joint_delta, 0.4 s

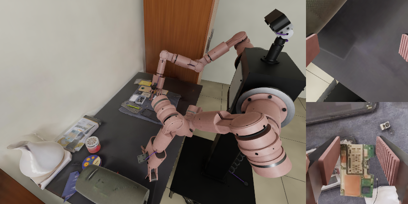R joints -37 103 106 -57 4 97 -60, 508 -82 69, 9 30 -95, 96 -29 0, 41. L joints -137 -121 59 -137 57 135 9, 335 451 130, 30 3 -95, 62 -77 17, 81. Camera 178 738 759, 30 -72 -63, -92 -38 0

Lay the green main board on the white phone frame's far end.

R475509510536505483329495
